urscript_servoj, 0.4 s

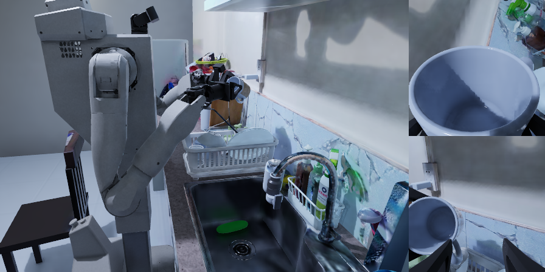R joints 3 -19 5 145 -28 -42 6, 463 -107 631, 84 54 7, 54 -84 0, 50. L joints 23 41 -32 -135 -18 31 30, 505 6 603, 72 -68 -14, -41 -25 -88, 78. Camera 168 -1190 826, 14 93 -34, 99 -15 0
servoj([0.0577, -0.3305, 0.0847, 2.5299, -0.4806, -0.7394, 0.1091]) # right
rq_move(114) # right
servoj([0.4027, 0.7199, -0.5589, -2.3624, -0.3198, 0.5388, 0.5176]) # left
rq_move(33) # left

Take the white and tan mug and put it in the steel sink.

servoj([0.0216, -0.3586, 0.1164, 2.5239, -0.5163, -0.7364, 0.0690]) # right
rq_move(128) # right
servoj([0.4562, 0.6926, -0.6002, -2.3454, -0.3659, 0.5430, 0.5197]) # left
rq_move(147) # left
